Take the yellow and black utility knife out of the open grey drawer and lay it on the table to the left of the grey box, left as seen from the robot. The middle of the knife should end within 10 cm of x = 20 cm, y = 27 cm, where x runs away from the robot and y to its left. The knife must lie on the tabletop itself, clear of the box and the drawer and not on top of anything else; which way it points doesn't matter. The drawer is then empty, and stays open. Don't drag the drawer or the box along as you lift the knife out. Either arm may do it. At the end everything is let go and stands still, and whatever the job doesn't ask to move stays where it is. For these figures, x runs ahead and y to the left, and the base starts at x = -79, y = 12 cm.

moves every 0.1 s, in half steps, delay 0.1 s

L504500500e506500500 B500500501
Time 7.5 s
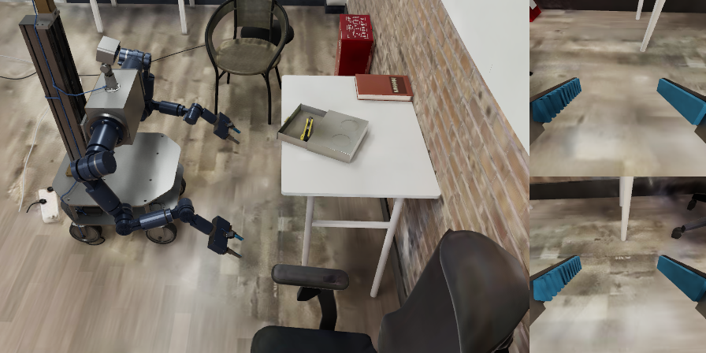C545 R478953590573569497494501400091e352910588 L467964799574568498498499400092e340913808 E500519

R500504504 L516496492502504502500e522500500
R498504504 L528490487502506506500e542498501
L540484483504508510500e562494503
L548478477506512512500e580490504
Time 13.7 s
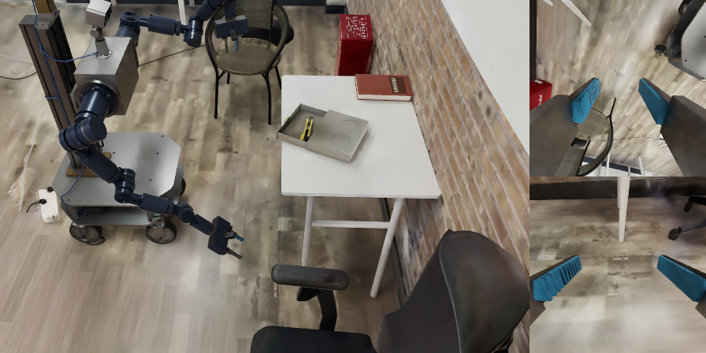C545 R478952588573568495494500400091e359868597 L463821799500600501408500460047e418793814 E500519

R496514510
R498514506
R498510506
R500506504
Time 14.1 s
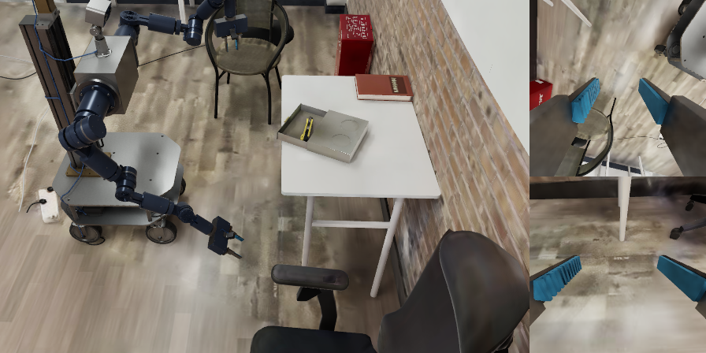C545 R478953589573569496494500400091e360867597 L463820799500600501408500460047e418791814 E500519

hold
hold
hold
hold
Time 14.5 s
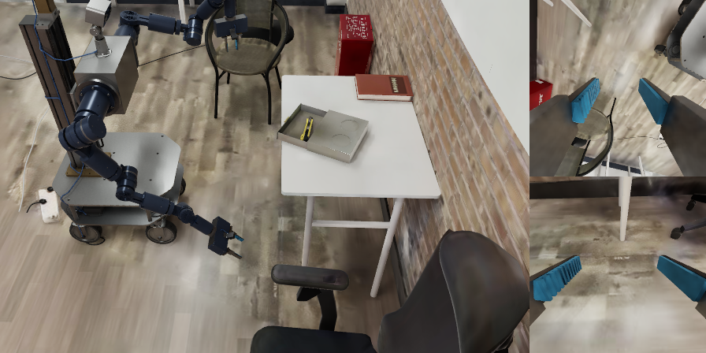C545 R478954589573569496494501400091e360867598 L463820799500600501408500460047e418791814 E500519

B504499495
B508498489
B512497484
B515496481
B517495479
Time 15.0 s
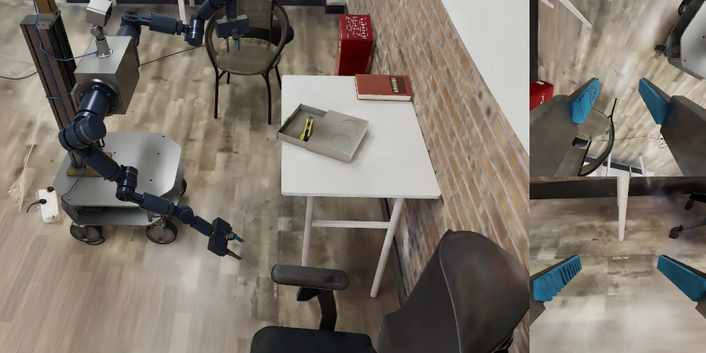C545 R478954587572569495493501400091e360867597 L465820797500600501408500462047e421791812 E500519

B517495479
B518495479
B518495479
B518495479
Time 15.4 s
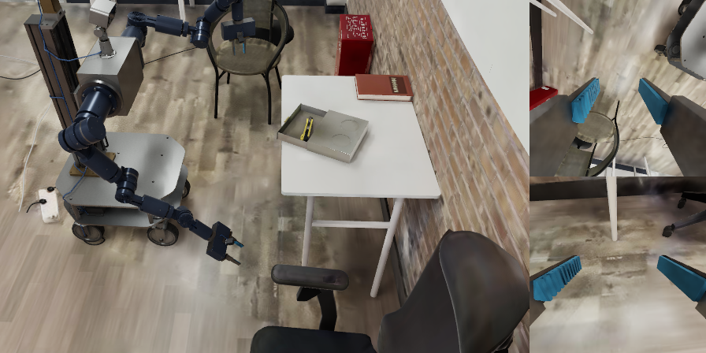C545 R477954580572569492489501401091e360867594 L473820790500600501406500465047e429791807 E500519

B518495479
B517495479
B517495479
B517495479
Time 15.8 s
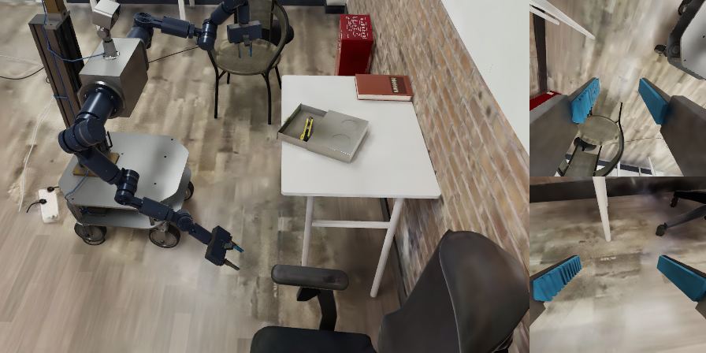C545 R477954572572569490485501401091e361867592 L481820783500600501405500469047e437791802 E500519

B517495479
B518496479
B518496479
B518496479
